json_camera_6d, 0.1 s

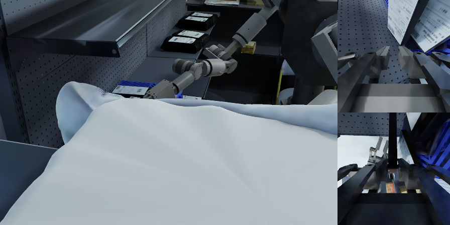R -130 35 1159, -67 54 -51, 17 78 60, 19. L -278 65 1091, -51 1 86, 22 97 12, 20. Base. Camera 712, 0 -88 -47
{"right": {"position": [-0.130, 0.035, 1.159], "rotation": [-0.724, -0.314, 0.614, 0.171, 0.781, 0.601], "gripper": 0.019}, "left": {"position": [-0.278, 0.065, 1.091], "rotation": [0.835, -0.247, 0.492, 0.216, 0.969, 0.119], "gripper": 0.020}, "base": [0.000, 0.000, 0.000]}

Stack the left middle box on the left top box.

{"right": {"position": [-0.130, 0.036, 1.160], "rotation": [-0.725, -0.319, 0.610, 0.167, 0.778, 0.605], "gripper": 0.000}, "left": {"position": [-0.278, 0.065, 1.091], "rotation": [0.834, -0.247, 0.493, 0.217, 0.969, 0.118], "gripper": 0.020}, "base": [0.000, 0.000, 0.000]}
